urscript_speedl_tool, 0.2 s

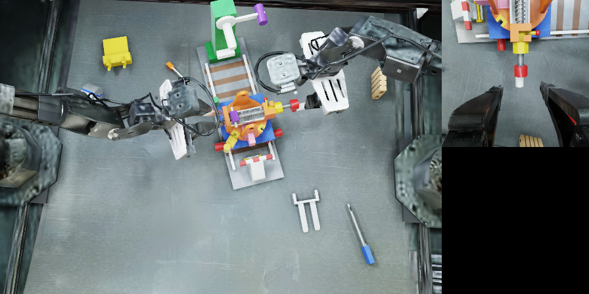R 169 796 308, -25 97 -7, -24 1 97, 42. L -3 834 271, 86 47 20, -24 2 97, 16. Camera 948, 1 97 25, 100 -1 0

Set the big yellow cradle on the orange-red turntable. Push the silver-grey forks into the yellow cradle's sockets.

speedl(in_tool([0.011, -0.050, 0.015, 0.05, -0.13, 0.27]), a=5) # right
rq_move(41) # right
speedl(in_tool([0.003, 0.005, -0.052, 0.01, 0.05, -0.03]), a=5) # left
rq_move(188) # left
